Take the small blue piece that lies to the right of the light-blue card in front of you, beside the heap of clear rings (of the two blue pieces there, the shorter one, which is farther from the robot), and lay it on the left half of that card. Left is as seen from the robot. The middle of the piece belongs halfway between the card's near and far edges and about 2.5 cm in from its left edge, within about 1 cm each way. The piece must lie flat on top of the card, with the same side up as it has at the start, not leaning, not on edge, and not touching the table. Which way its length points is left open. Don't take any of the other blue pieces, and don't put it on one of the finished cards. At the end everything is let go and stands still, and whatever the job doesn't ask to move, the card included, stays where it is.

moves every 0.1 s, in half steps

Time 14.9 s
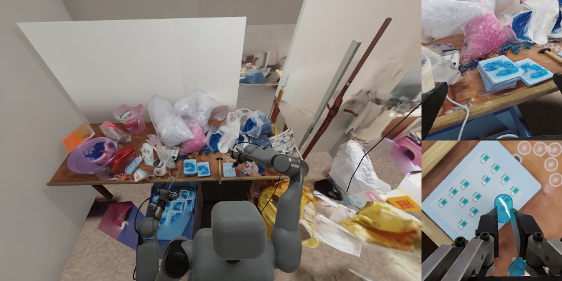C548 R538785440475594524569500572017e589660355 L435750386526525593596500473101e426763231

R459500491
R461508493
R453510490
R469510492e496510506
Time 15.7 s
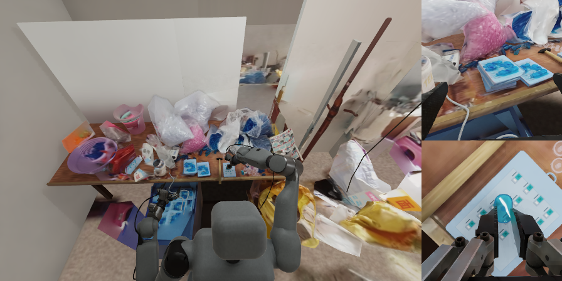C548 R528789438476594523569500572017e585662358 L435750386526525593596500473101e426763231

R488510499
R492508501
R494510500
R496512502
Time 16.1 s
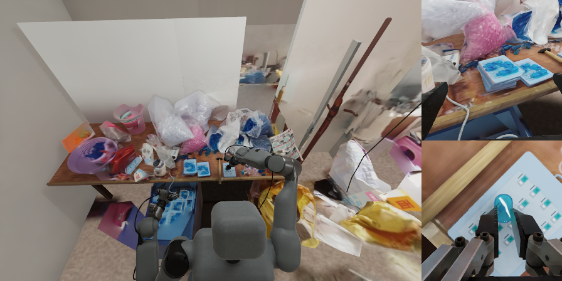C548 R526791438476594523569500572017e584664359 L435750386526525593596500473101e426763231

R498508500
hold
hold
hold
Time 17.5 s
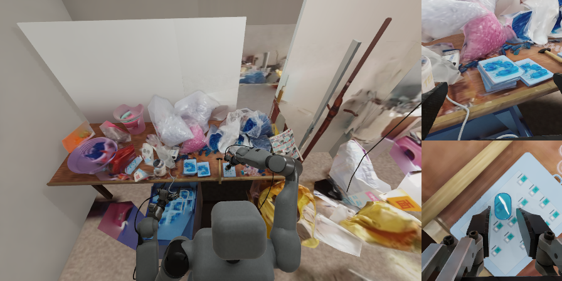C548 R527788437475594523569500572029e585661357 L435750386526525593596500473101e426763231

R519436482
R517436487
R517446489
R511472491
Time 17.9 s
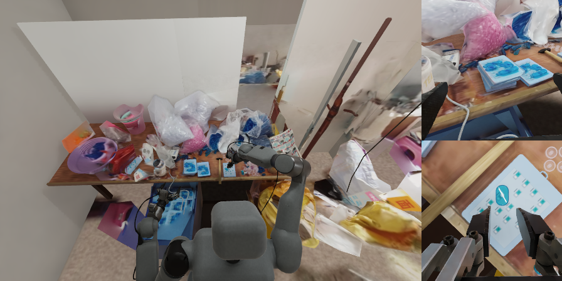C548 R529777434475594524569500572029e588654352 L435750386526525593596500473101e426763231

R508490497
R504502498
R506502500
R504502500
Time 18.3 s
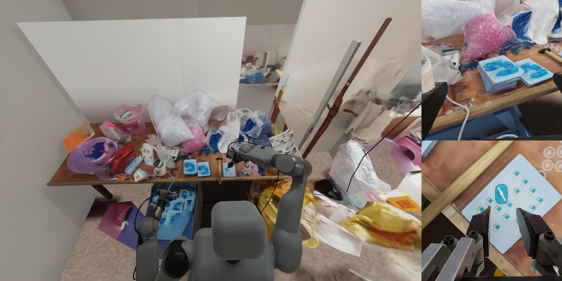C548 R530776434475594524569500572029e589654352 L435750386526525593596500473101e426763231

hold
hold
hold
hold
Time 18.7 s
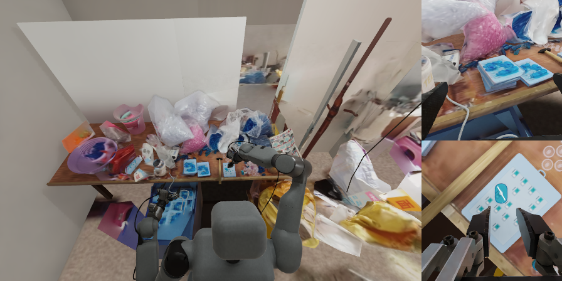C548 R530776434475594524569500572029e589654352 L435750386526525593596500473101e426763231

hold
hold
hold
hold
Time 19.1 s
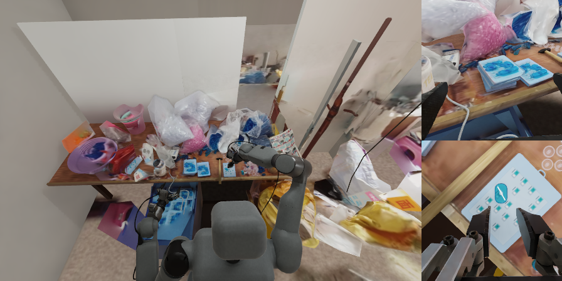C548 R530776434475594524569500572029e589654352 L435750386526525593596500473101e426763231

hold
hold
hold
hold
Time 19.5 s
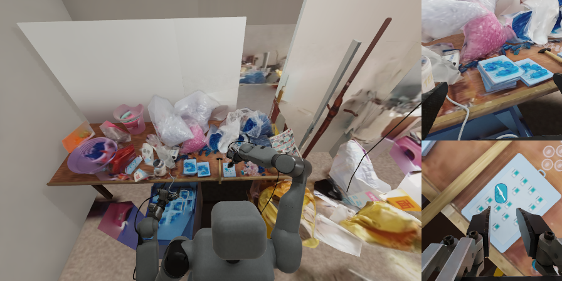C548 R530776434475594524569500572029e589654352 L435750386526525593596500473101e426763231

done
